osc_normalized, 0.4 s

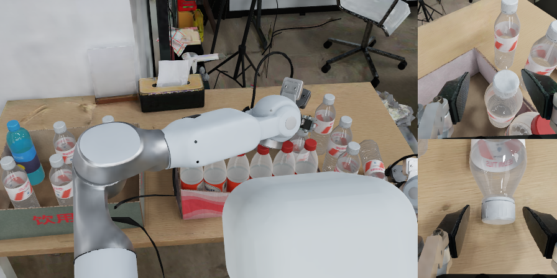R 567 -464 29, 63 -13 -77, -19 -98 0, 53. L 669 -221 249, 67 -43 -61, -54 -84 0, 53. Camera -178 116 986, 73 -8 -67, -11 -99 0

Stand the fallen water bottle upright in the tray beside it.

[0.017, -0.002, -0.016, -0.004, -0.004, 0.000, 0.05, -0.002, 0.265, 0.107, 0.008, 0.000, 0.092, -0.08]
